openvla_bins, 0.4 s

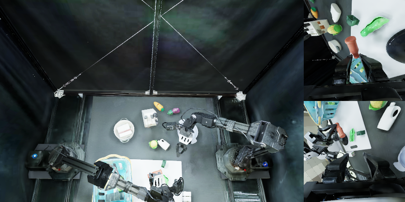R 141 266 1067, -32 86 38, 34 -27 90, 47. L -7 386 1054, -33 -21 92, 7 97 24, 19. Camera 1210, 4 -45 -89

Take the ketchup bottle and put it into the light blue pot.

99 124 119 66 90 114 211 146 94 119 198 145 170 37
